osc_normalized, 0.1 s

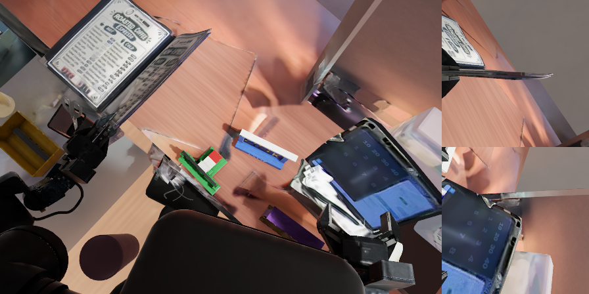R 253 -222 214, 94 17 -28, 17 -98 0, 107. L 278 344 121, 95 -24 -21, -32 -75 -57, 5. Camera 154 28 853, 19 6 -98, 31 -95 0

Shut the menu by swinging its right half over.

[0.000, 0.000, 0.000, 0.000, 0.000, 0.000, -1.00, 0.034, 0.078, 0.052, -0.164, 0.072, 0.000, 1.00]
